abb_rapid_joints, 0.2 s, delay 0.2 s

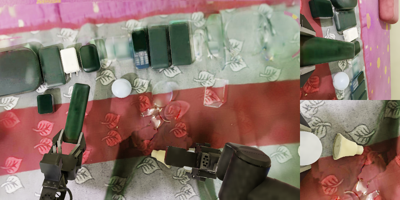R joints -7 -41 65 -115 6 60 25, 186 -112 61, 5 24 -97, 98 -18 0, 56. L joints 29 31 -27 -84 21 -22 15, 259 231 81, 87 -15 -48, -17 -99 0, 49. Camera 185 10 1130, 16 0 -99, -1 -100 0
T_ROB_R: MoveAbsJ [-7.0,-41.3,65.5,-114.9,6.3,60.1,25.4], vmax, fine, tool0;
T_ROB_R: g_MoveTo 55.7;
T_ROB_L: MoveAbsJ [29.3,31.2,-26.7,-83.8,21.4,-22.4,14.9], vmax, fine, tool0;
T_ROB_L: g_MoveTo 48.7;

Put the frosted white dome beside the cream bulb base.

T_ROB_R: MoveAbsJ [-7.4,-37.6,66.4,-107.4,6.8,56.2,24.2], vmax, fine, tool0;
T_ROB_R: g_MoveTo 14.7;
T_ROB_L: MoveAbsJ [24.8,27.6,-27.1,-72.4,21.6,-25.9,10.7], vmax, fine, tool0;
T_ROB_L: g_MoveTo 6.5;
